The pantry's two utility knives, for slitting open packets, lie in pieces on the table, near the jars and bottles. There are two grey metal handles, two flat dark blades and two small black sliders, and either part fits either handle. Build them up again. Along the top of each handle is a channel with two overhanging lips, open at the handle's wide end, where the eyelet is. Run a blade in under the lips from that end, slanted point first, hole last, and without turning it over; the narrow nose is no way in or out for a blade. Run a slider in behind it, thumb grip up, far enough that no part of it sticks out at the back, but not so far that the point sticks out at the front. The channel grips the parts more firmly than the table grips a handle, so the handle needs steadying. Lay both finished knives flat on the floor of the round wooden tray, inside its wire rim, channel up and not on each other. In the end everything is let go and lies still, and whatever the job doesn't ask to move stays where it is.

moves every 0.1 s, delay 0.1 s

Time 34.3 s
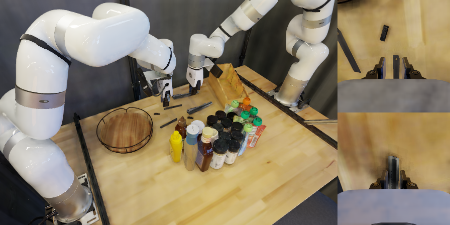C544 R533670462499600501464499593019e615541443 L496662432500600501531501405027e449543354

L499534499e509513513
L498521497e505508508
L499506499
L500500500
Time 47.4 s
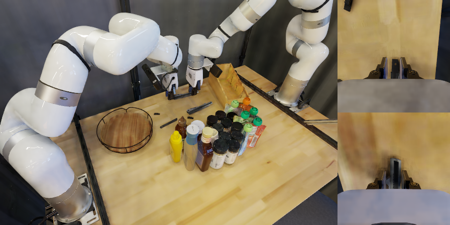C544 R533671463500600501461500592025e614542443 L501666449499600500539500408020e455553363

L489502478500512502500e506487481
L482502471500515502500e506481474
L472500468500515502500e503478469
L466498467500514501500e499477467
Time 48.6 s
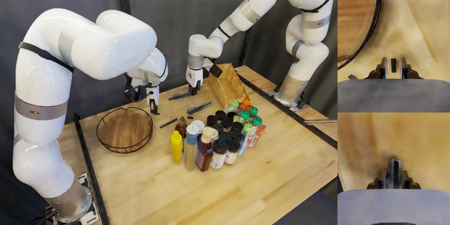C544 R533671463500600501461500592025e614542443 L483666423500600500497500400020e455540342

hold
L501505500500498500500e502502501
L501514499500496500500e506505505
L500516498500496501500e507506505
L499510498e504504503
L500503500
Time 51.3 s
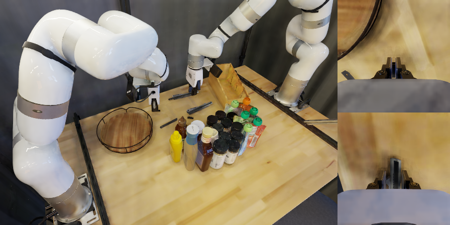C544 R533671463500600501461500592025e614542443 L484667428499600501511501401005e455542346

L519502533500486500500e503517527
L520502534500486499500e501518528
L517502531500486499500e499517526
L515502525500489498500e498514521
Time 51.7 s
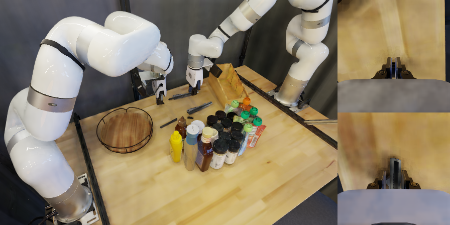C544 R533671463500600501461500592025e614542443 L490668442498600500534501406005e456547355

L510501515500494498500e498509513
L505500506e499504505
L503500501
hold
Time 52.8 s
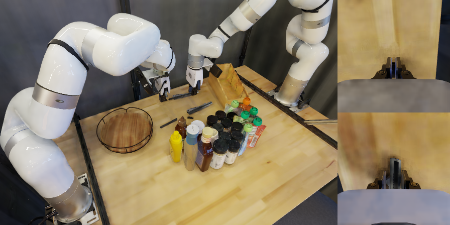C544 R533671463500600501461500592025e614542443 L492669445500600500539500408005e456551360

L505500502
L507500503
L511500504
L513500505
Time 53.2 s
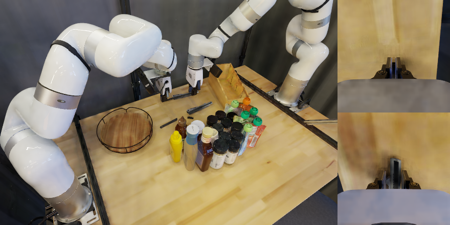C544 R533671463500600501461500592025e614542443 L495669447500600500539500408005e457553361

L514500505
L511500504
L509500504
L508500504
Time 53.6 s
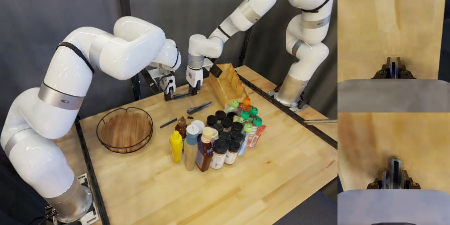C544 R533671463500600501461500592025e614542443 L499669448500600500539500408005e458555362

L508500503
L508500502
L508499502
L507499503
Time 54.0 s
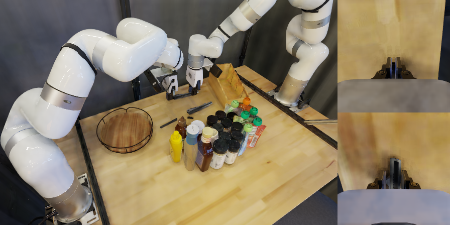C544 R533671463500600501461500592025e614542443 L502669449500600500539500408005e459557363

L507500503
L506500503
L506500502
L506500502
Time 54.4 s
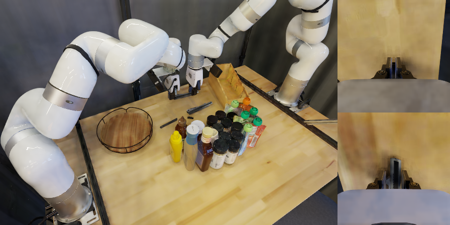C544 R533671463500600501461500592025e614542443 L504669451500600500539500408006e460558364

L505500502
L505499502
L505499501
L505500501
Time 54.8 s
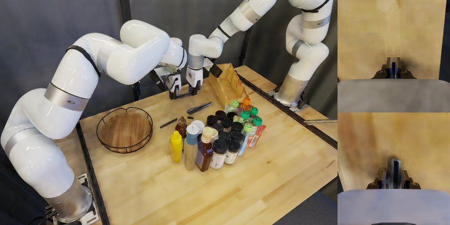C544 R533671464500600501461499592025e614542443 L506669451500600500539500408006e461560364

L504500501
L504500501
L504499501
L504499501
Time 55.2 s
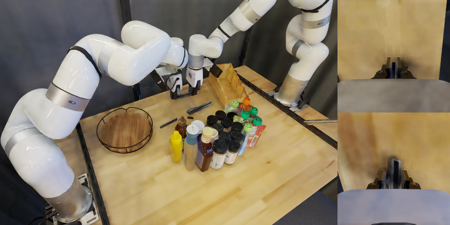C544 R533671464500600501461500592025e614542443 L507669452500600500539500408006e461561365

L504500502
L505500502
L504500501
L504499501
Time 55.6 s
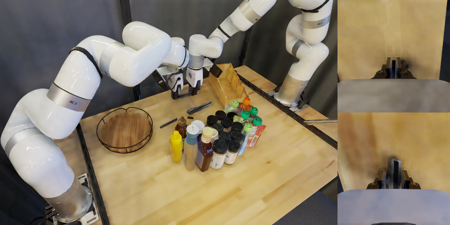C544 R533671464500600501461499592025e614542443 L508669452500600500539500408006e462561365

L504499501
L503500501
hold
hold
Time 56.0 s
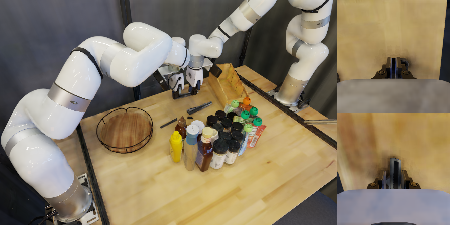C544 R533671464500600501461500592025e614542443 L509669453500600500539500408005e462562365

hold
R500500500500500500520 L501500500500500500540
R500500500500500500520 L501500500500500500540
R500500500500500500518 L500500500500500500540
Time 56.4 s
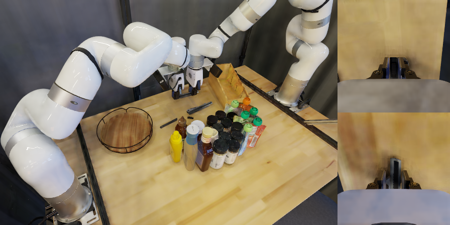C544 R533671463500600501461500592038e614542443 L509669453500600500539500408034e462562365

R500500500500500500506 L500500499500500500522
L500500500500500500510
hold
hold
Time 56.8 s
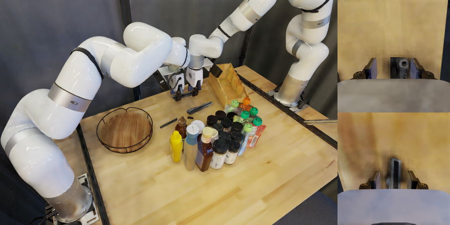C544 R533671463500600501461500592043e614541443 L509669453500600500539500408055e462562365

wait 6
R500494500
R501488501
R500484502
R500484502
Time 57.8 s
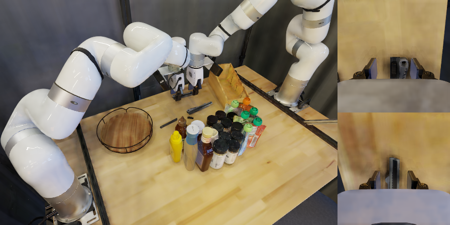C544 R534667463500600501461500592043e616540444 L509669453500600500539500408055e462562365

R500488501
R503493497500499501500
R508496492500498501500
R510497489500497500500
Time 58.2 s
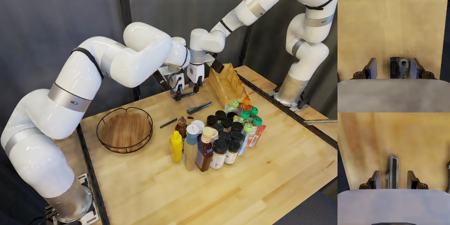C544 R535664462500600501459499591043e619538444 L509669453500600500539500408055e462562365

R510497490
R510497490500498500500
R510497490499497500500
R508497493
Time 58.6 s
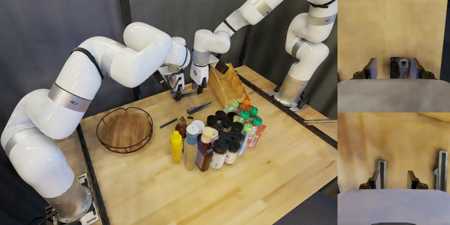C544 R539663458500600500456500590043e623536444 L509669453500600500539500408055e462562365

R508497492500498500500
R509497490500497500500
R510497490500497500500
R510496490500497500500
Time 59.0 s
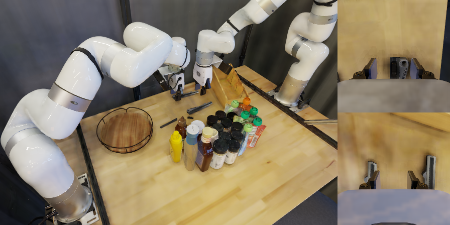C544 R543662454500600500453500588043e626534444 L509669453500600500539500408055e462562365

R509496490500497500500
R508497491
R508498491500498500500
R505498495
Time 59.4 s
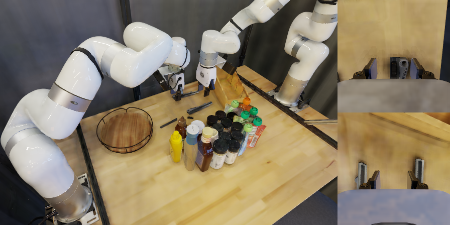C544 R546661450500600501450500586043e630533444 L509669453500600500539500408055e462562365

R504498496500499501500
R505498495500498501500
R507499494
R505498494
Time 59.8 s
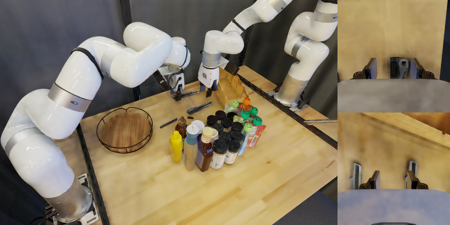C544 R548660448499600501448499585043e632532445 L509669453500600500539500408055e462562365

R505498495500499500500
R504498495500498500500
R504499496
R503499496
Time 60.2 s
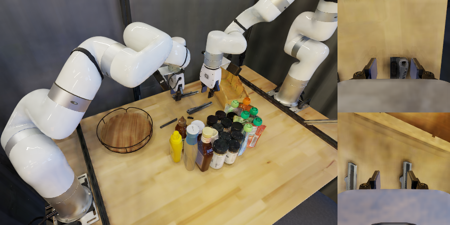C544 R550660446499600501446499584043e634531445 L509669453500600500539500408055e462562365

R503499497500499500500
R503499497
R503499497
R502499497499499500500
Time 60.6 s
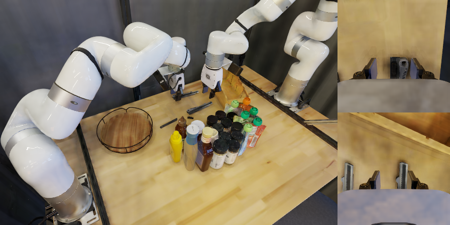C544 R551660445500600501446499584043e635531445 L509669453500600500539500408055e462562365

R502499497
R502499498
R503499498500499500500
R503499497
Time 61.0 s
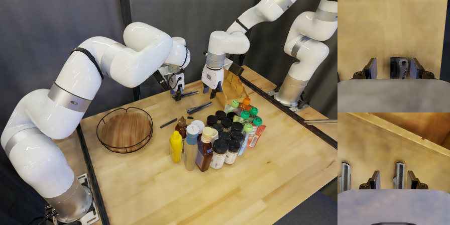C544 R552659444500600500444500583043e636531446 L509669453500600500539500408055e462562365

R503499497
R502499497
R502499497500499500500
R502499498
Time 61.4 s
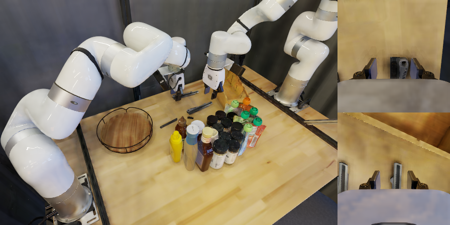C544 R553659443500600500444500583043e637531446 L509669453500600500539500408055e462562365

hold
hold
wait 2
L503500500e501502501
L513502502500501501500e502510506
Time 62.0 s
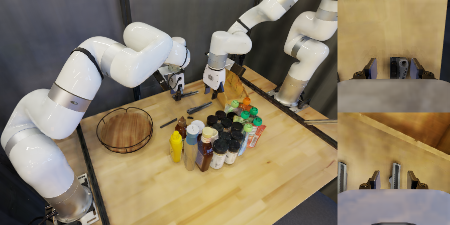C544 R553659443500600500443500582043e637530446 L510669453500600500539500408055e463564366

L524505505500503501500e503520512
L534506506499503500500e504529516
L534506508e503534517
L531503512e501535517
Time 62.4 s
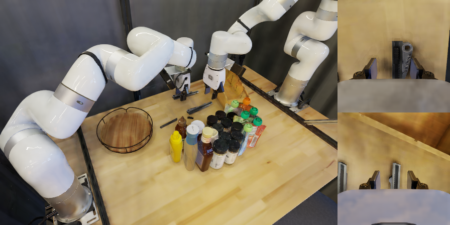C544 R553659443500600500443500582043e637530446 L519671456497600499537500407055e463572371

L523502513501499498500e500532514
L516500512501498497500e499525510
L509500507e499517506
L504500503e500509503
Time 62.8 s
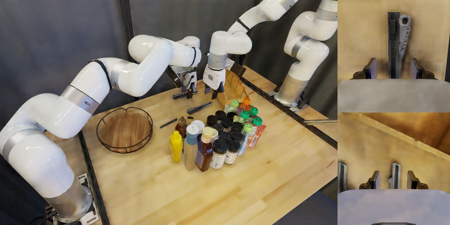C544 R553659443500600500443500582043e637530446 L525671460499600500539500408055e463581375

L503500500
hold
hold
hold
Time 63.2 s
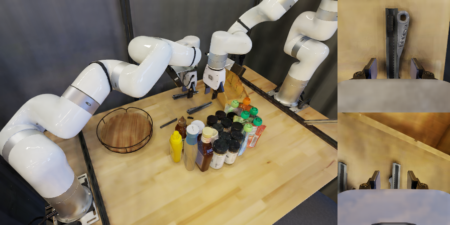C544 R553659443500600500443500582043e637530446 L526671460500600500539500408055e463583376

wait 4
L500500500500499500460
L500500500500499500460
L500500500500500500460
L500500500500500500474
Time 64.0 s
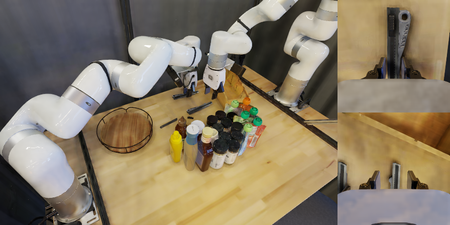C544 R553659443500600500443500582043e637530446 L526671460500600500539500408022e463583376

L500500500500500500478
L500500500500500500478
L500500500500500500478
L499494500
L498488500
L499484500
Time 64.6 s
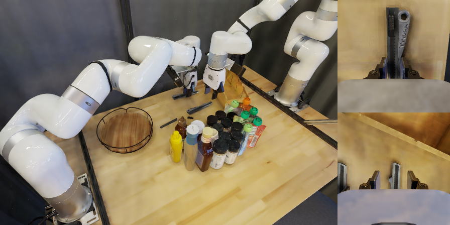C544 R553659443500600500443500582043e637530446 L525669460499600500539500408022e463582376

L499483500
L499484500
L499485500
L499491501
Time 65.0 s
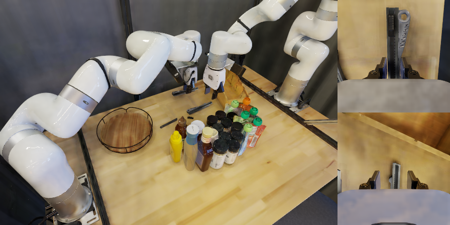C544 R553659443500600500443500582043e637530446 L525663460499600500539500408022e462579375

L499496501
hold
hold
hold
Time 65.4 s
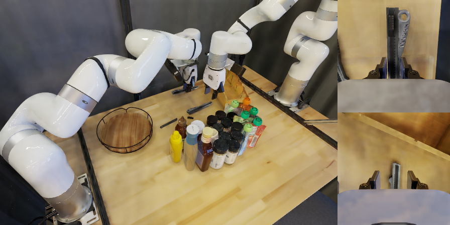C544 R553659443500600500443500582043e637530446 L525662460500600500539500408022e462577375

hold
L500499500e500499500
L497497499e498495499
L494494498e496489498
L490491497e494483496
L487489496500501500490e492478494
L482487494e490473492
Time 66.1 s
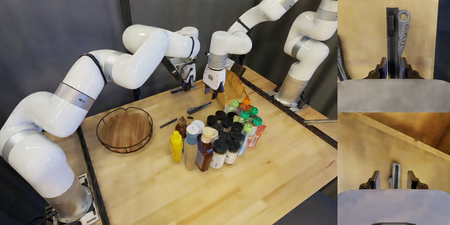C544 R553659443500600500443500582043e637530446 L521660459500600500538500408022e459571373

L477485492500501501490e487469490
L474484488e485466487
L471484485e483464483
L467484481500501501490e481462479
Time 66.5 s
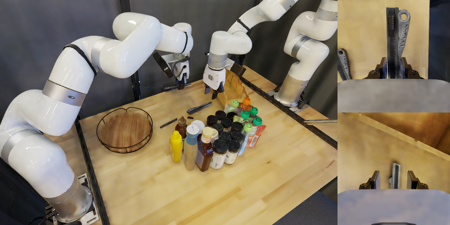C544 R553659443500600500443500582043e637530446 L512654454499600500537500407022e454559368

L463485478e479462476
L460486474e478463473
L458488470e477464469
L456490467e476467466
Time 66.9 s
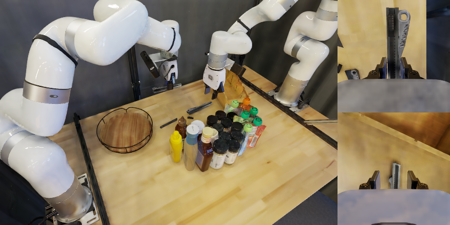C544 R553659443500600500443500582043e637530446 L496649445499600500536501407022e446545358

L455493463e476470464
L455495460e476473462
L456498458e476476461
L458501457500498500490e478480461
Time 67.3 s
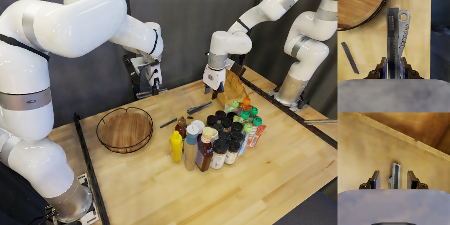C544 R553659443500600500443500582043e637530446 L478647430499600501536501407022e436534344

L460503456e479484461
L462505457e481487462
L466507459e483491464
L471508461499499500490e485493467
